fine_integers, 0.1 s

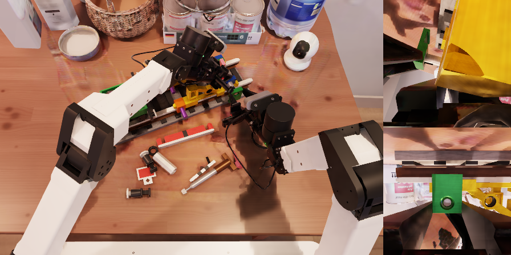R 464 -139 70, 87 42 -27, -44 90 0, 36. L 506 -114 88, 32 -71 -63, 80 56 -21, 0. Camera 3 -4 784, 45 -2 -90, 2 -100 3
46401,-13886,6978,-4119,18046,3175,3586,50620,-11440,8786,9901,21440,-7382,0

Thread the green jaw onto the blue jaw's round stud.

46727,-13692,6978,-4123,18029,3106,2294,50632,-11456,8788,9901,21419,-7386,0
